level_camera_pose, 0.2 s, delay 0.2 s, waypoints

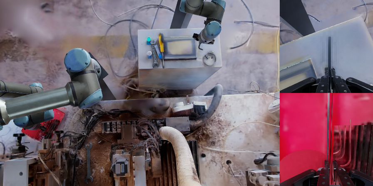R -647 1618 46, -4 99 -9, 90 0 -45, 9. L 375 1429 558, 6 98 18, 94 0 -33, 5. Camera 1658, 0 99 16, 100 0 0
R338905261496599491590500455009 L594857390506598518594500467005

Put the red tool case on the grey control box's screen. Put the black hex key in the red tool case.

R338885295495599491581499442000 L606844382498597524596496527000
